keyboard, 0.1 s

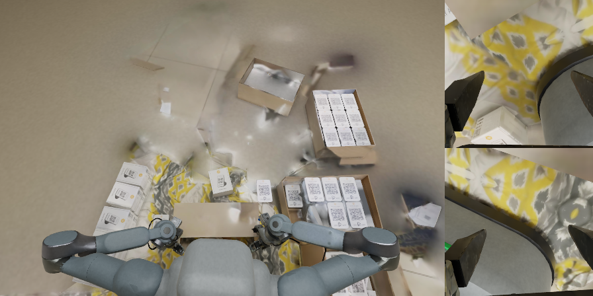R 157 1330 132, -25 93 -25, 90 32 30, 83. L -254 1328 138, -4 99 -13, 90 -2 -44, 82. Camera 1568, -1 88 48, 100 1 0

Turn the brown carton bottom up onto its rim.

R> d1 r5 w9 k1 q1 j1 z5 L> r5 w8 k1 e1 l2 z5
